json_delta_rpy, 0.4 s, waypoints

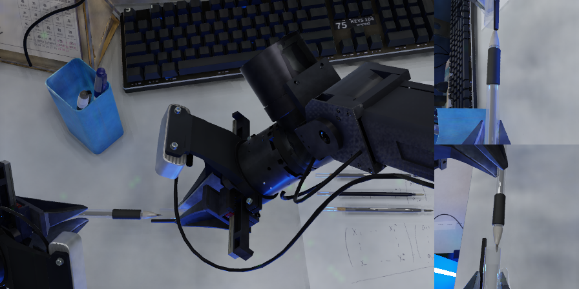R 285 68 102, -14 75 -64, 97 -1 -23, 14. L 284 186 98, 60 -64 -47, -60 2 -80, 10. Camera -5 0 715, 52 5 -85, 1 -100 -6

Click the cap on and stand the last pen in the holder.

{"right": {"position": {"x": 1.1, "y": 0.7, "z": -4.1}, "rotation": {"roll": -0.6, "pitch": 0.2, "yaw": -0.3}, "grip": 0.00}, "left": {"position": {"x": 0.1, "y": -0.1, "z": 0.0}, "rotation": {"roll": 0.0, "pitch": 0.1, "yaw": 0.0}, "grip": 0.00}}
